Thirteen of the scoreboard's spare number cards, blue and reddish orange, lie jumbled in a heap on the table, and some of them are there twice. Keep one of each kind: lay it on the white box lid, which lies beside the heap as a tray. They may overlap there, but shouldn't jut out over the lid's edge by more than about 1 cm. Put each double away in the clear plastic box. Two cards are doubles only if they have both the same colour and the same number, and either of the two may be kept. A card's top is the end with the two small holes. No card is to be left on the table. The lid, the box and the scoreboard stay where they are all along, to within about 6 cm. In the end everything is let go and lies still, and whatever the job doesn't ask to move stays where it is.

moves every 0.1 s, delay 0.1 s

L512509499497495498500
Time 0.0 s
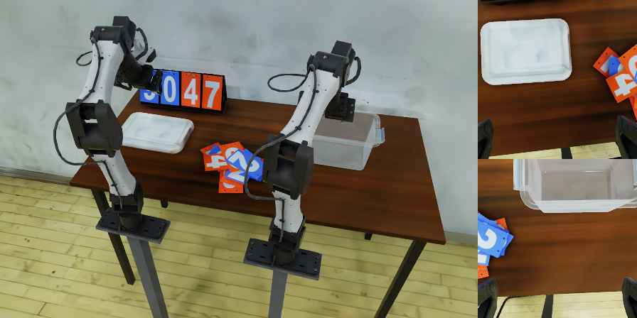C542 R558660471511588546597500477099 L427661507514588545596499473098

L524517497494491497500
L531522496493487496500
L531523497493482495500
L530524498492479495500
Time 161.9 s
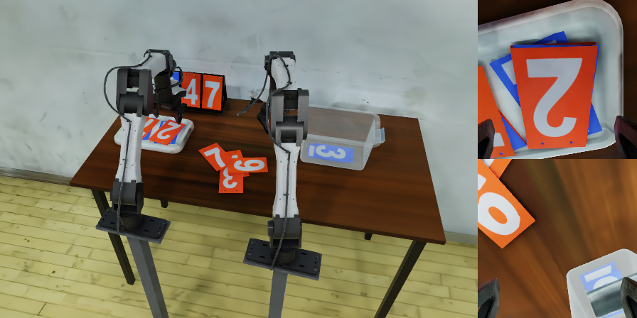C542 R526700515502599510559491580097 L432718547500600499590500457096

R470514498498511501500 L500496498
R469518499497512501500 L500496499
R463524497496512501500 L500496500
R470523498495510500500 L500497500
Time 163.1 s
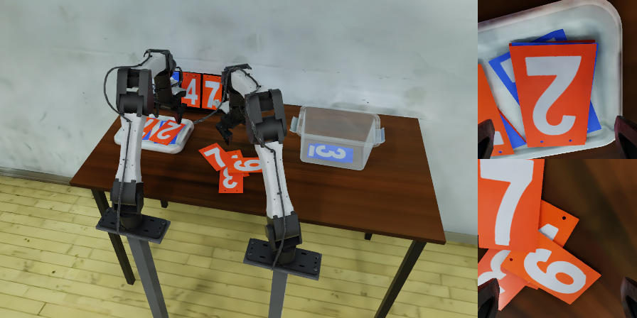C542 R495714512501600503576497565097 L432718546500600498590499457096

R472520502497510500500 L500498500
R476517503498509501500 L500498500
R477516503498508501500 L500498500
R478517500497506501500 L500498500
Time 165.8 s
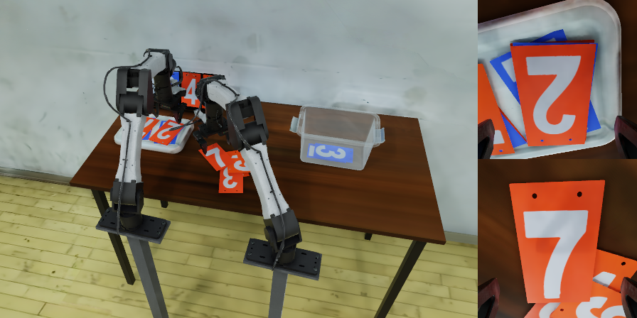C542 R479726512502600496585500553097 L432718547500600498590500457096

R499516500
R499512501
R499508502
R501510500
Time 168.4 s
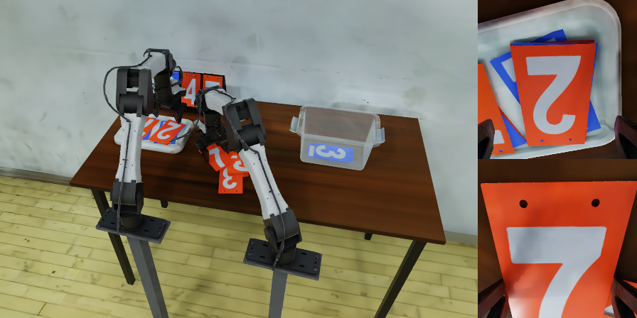C542 R479735512505600495584499554079 L432718547500600498590500457096

R499499500500500501494
R499499499499500501494
R498499499499500501494
R498499499499500501494
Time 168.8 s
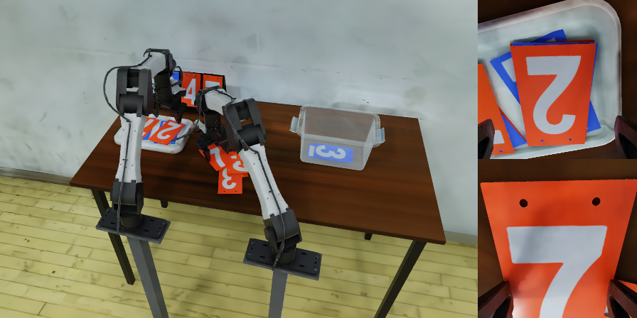C542 R479735512505600495584498554074 L432718547500600498590500457096

R498499500500500501495
R498499500500500501495
R498493501501500502507
R497486502502500503500
R496472505506500504500
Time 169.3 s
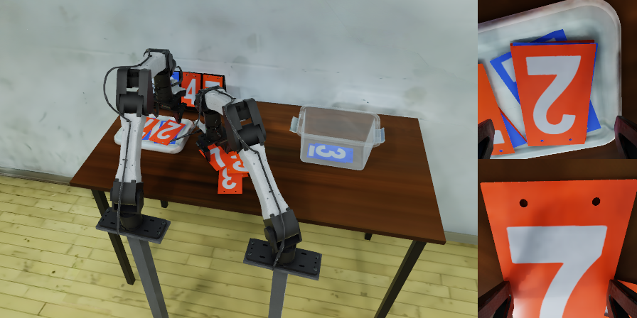C542 R479735512505600495584499554074 L432718547500600498590500457096

R495457508510500505500
R497459508510500504500
R500467507508500502500
R501481504505500500500
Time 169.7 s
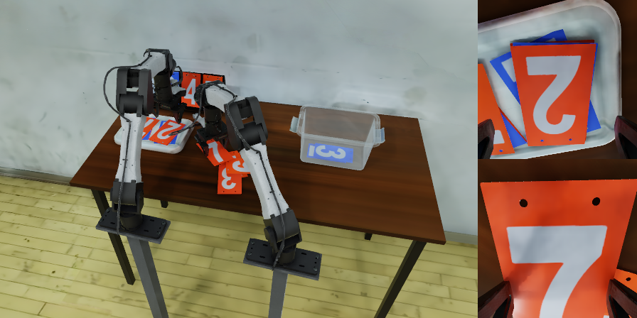C542 R477727513499600500584500554074 L432718547500600498590500457096

R502490503503500499500
R502491503503500499500
R502490504503500499500
R502491504503500499500
R502491504503500499500
R501491504503500500500
R501492504503500500500
R501493503
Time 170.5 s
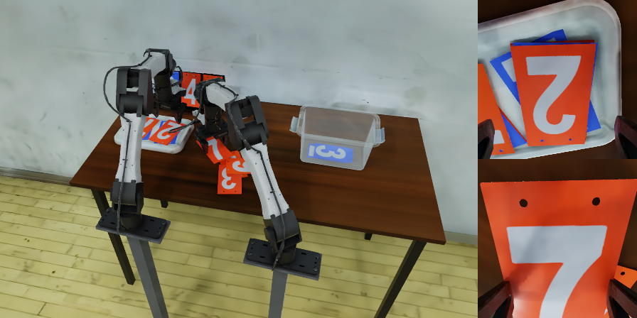C542 R477725514499600501584500554074 L432718547500600498590500457096

R501496502
hold
hold
hold
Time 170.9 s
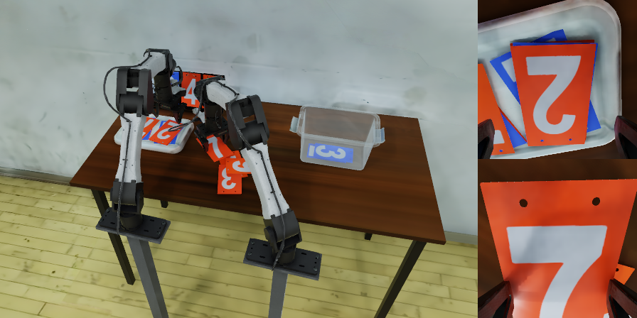C542 R478724514500600503584499554074 L432718547500600498590500457096

R521489501501496499500
R542476501502491499500
R558467499503487499500
R568465501503486498500
R568470498502484497500
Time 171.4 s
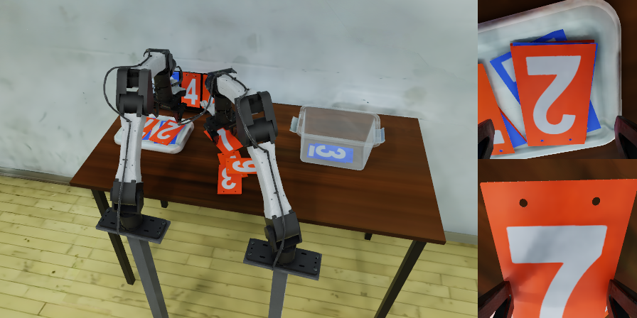C542 R492711516498599510580496560074 L432718547500600498590500457096

R564476495500482496500
R562479494499481496500
R562478495499481496500
R554481497500482496500
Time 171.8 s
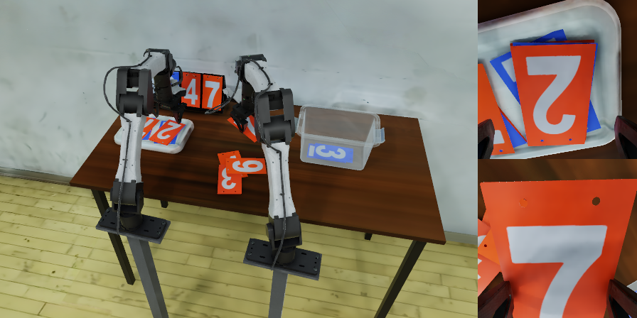C542 R513701515500599511571492570074 L432718547500600498590500457096

R546482501502484497500
R540483502502485498500
R528488501501488499500
R530491501501489498500
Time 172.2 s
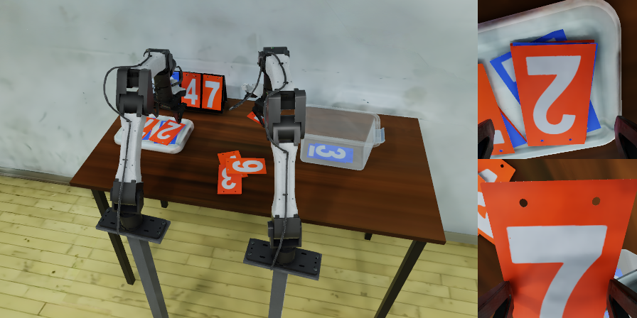C542 R528694516502599514561487578074 L432718547500600498590500457096

R533494501501489498500
R540493501501488498500
R532495501501491498500
R532498501501490498500
